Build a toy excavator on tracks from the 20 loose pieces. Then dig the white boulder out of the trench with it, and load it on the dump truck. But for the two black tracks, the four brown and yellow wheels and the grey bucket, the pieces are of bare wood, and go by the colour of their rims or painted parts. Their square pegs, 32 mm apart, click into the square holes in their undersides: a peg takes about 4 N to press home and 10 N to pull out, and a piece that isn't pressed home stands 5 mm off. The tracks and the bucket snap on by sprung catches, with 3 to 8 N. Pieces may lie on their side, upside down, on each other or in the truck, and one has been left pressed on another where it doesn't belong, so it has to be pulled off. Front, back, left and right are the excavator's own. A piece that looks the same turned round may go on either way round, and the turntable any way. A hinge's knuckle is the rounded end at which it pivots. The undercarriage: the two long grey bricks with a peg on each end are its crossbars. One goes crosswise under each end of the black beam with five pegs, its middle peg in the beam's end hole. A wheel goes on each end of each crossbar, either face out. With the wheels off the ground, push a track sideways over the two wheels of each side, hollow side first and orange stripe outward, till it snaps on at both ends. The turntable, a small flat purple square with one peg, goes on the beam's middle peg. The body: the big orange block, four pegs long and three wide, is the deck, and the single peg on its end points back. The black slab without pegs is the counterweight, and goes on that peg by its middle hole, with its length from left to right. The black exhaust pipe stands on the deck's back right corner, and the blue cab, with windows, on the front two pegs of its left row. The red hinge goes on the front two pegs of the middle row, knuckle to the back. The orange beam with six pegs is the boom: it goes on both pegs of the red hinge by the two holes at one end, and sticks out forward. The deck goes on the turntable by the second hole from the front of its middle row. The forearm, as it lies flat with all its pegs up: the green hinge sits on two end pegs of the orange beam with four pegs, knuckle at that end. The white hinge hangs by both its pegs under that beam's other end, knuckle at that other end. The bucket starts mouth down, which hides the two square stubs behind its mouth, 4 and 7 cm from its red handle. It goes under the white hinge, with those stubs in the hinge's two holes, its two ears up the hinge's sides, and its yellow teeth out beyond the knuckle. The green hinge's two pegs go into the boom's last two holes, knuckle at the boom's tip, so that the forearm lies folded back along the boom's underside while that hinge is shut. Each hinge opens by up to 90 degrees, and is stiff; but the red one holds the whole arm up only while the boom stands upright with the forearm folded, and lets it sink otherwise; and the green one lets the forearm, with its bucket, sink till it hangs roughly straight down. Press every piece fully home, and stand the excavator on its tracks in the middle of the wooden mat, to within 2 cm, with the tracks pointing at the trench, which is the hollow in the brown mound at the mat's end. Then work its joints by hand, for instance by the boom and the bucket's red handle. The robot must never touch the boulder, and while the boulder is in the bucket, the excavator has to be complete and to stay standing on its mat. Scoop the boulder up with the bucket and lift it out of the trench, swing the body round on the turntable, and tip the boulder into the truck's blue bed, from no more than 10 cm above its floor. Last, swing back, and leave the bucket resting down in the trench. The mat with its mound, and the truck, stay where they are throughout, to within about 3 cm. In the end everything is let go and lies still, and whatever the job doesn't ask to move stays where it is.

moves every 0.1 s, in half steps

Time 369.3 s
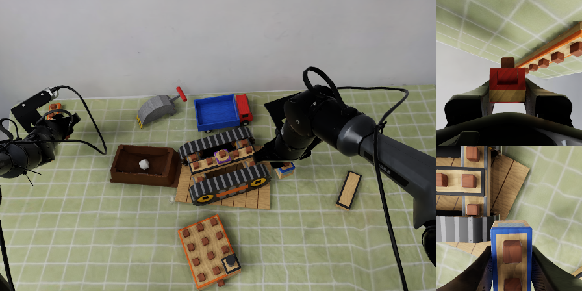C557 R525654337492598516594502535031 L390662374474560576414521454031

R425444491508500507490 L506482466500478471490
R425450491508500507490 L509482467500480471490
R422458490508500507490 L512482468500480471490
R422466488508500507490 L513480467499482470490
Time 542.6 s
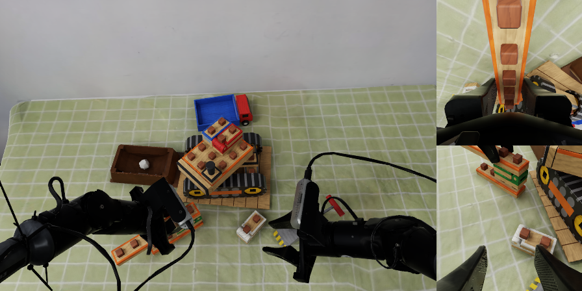C557 R516657298424562521528502596045 L470664309543587526447501585031

L499508498
L501506497
hold
hold
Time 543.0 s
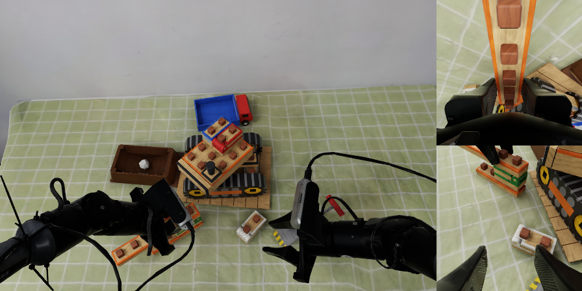C557 R516657298424562521528502596045 L470664309543587526447501585031

hold
L500506496
L497512493499502503490
L492526482494502505490
L488540470488504508490
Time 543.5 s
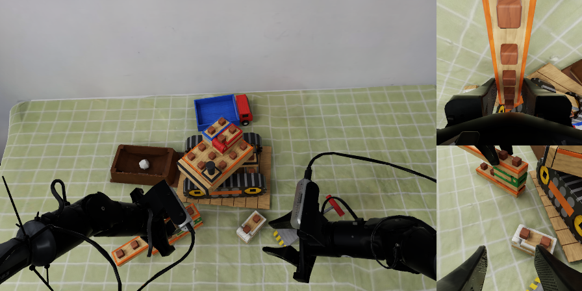C557 R516657298424562521528502596045 L470665309543587526448500585031

L482552457483506510490
L476564445477506513490
L478556448479506512490
L482546456483506510490
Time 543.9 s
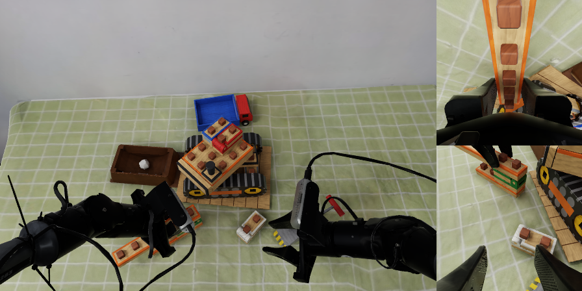C557 R516657298424562521528502596045 L470666309542587526448500585031

L480544457483506510490
L482544456483504510490
L490520478491502504490
L501498502502500499490
L502490504502500499490
L501488502500500500490
L501490502
L501492502
L501492502
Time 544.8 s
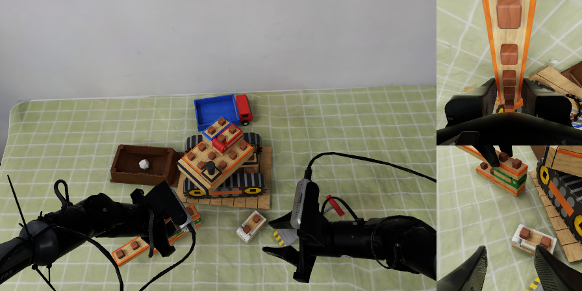C557 R516657298424562521528502596045 L470666309541587526447500585031

L501492502
L501492502
L503492501
L503492501
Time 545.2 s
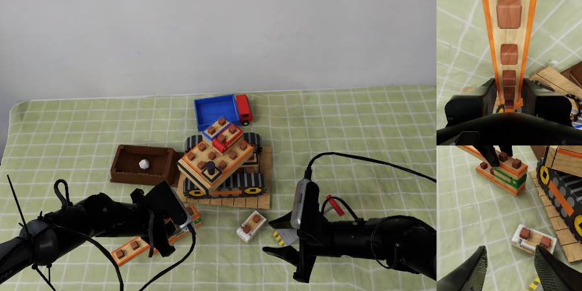C557 R516657298424562521528502596045 L469666309541587526447500585031

L503494501
L503494501
L501496502
hold
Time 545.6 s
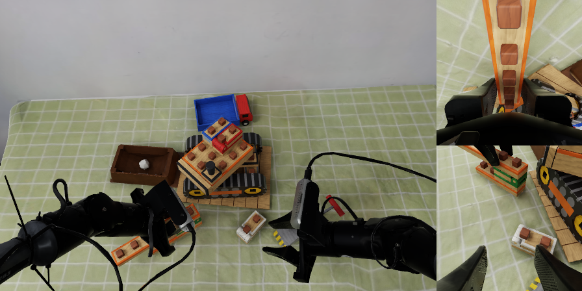C557 R516657298424562521528502596045 L470665309542587526448500585031

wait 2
R491480486503502505500
R485458474504504509500
R481438460505506515500
R482430456505508520500
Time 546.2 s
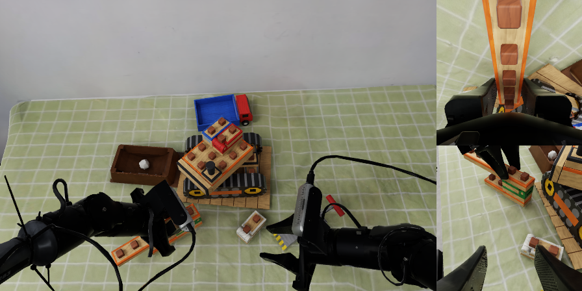C557 R514651293421557523529501596045 L470665309542587526448500585031

R482428453506508522500
R488448470505508515500
R486446475506506522500
R482436475508506527500
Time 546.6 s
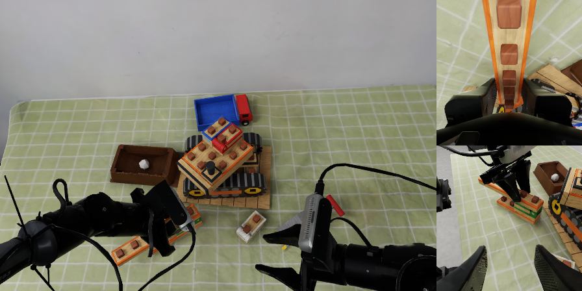C557 R511642286415547526531503595045 L470665309542587526448499585031

R479434474509504529500
R480426476513504532500
R484420479514504535500
R489434485511504528500
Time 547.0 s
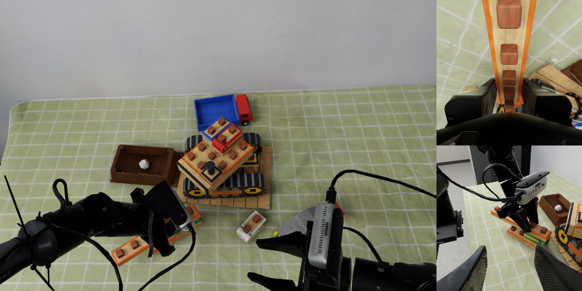C557 R507630282409529528530503595045 L470665309542587526448499585031

R492430488510506531500
R495424489512508536500
R501420493513510538500
R507420501511514539500
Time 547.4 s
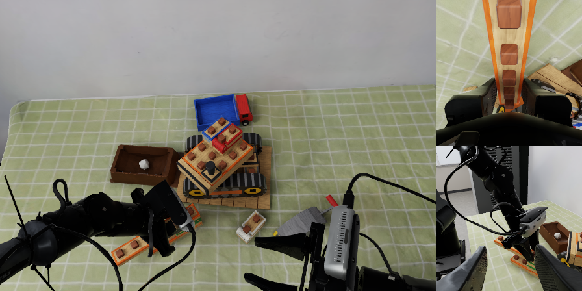C557 R506619280406510533533504594045 L470665309542587526448499585031

R514428507509516533500
R518434511508518532500
R525446517506522526500
R528456522504524522500
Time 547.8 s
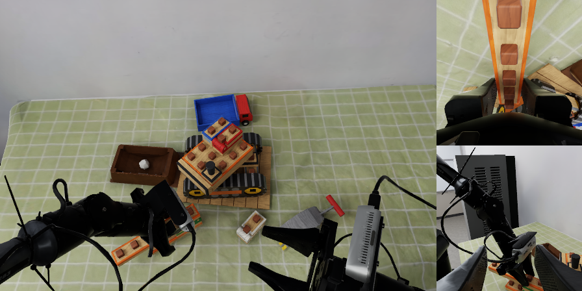C557 R508610282409495542542507591045 L470665309542587526448499585031

R532470527500526518500 L501488497
R533482529497526512500 L501476497
R534498530494526507500 L519456493497506499490
R534510530490526502500 L534444488496512500490
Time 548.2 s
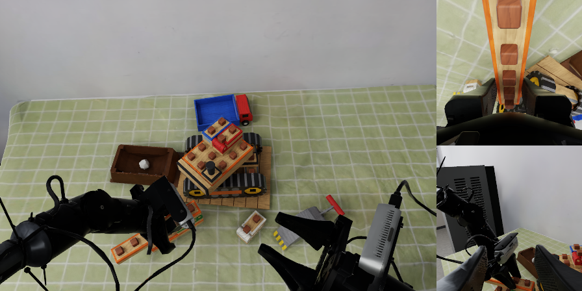C557 R512609286416492554553512584045 L472660309543586526449500586031

R525508521494518501500 L530458488496510500490
R521514517492516497500 L537464480496512502490
R519522513491514495500 L550466475495516503490
R519528513490514493500 L560460472494518501490
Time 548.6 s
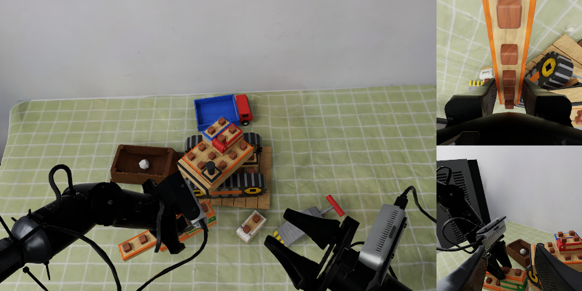C557 R515614289422498562561515578045 L479653306546587519457503590031

R521538512487516491500 L563456469495516503490
R520544510485514487500 L561456465495516504490
R520548510484514485500 L558458464495514504490
R520562504482512480500 L561462474495506509490
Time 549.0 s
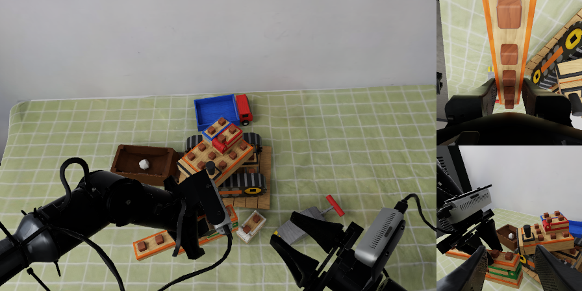C557 R518621291427510568568518571045 L490644300548587514465504594031

R517574499479512474500 L565464483496498511490
R514566498483510477500 L551478492498494510490
R515570495481508474500 L547492511500484509490
R515578491480508472500 L550502527502476508490
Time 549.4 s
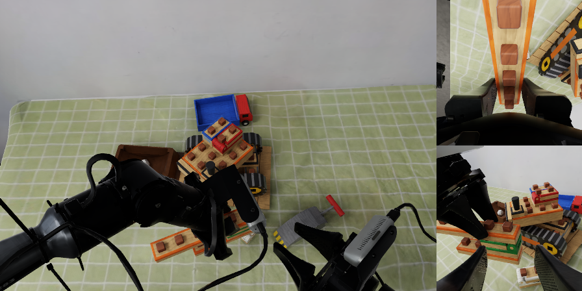C557 R521632290433526569574516565045 L500639300544589515461504592031

R511568490484506475500 L543506531501476506490
R509572491485510474500 L541516540502472504490
R508576489487512473500 L543522550503468501490
R507568490489512476500 L540522548504472500490
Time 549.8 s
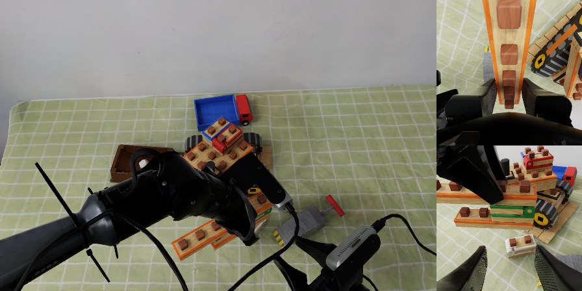C557 R522644288442543569579509560045 L506641305538590520447503585031

R507564492494514478500 L545524554507470497490
R506560495500514480500 L549524552508472494490
R505554496501514484500 L550522550507472492490
R505534497503510492500 L534514535506482495490
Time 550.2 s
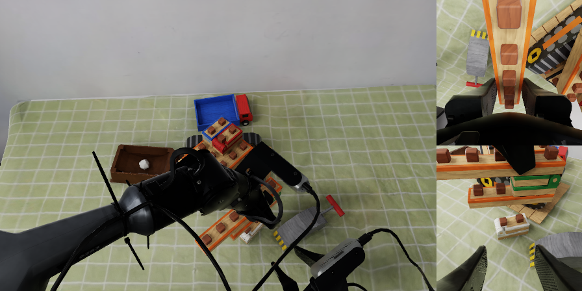C557 R523654287453550573584500554045 L513645313536589528434502575031

R504514500501506497500 L528518527506488495490
R503504501 L525522521506492495490
L525524519506492495490
L524522518505494496490
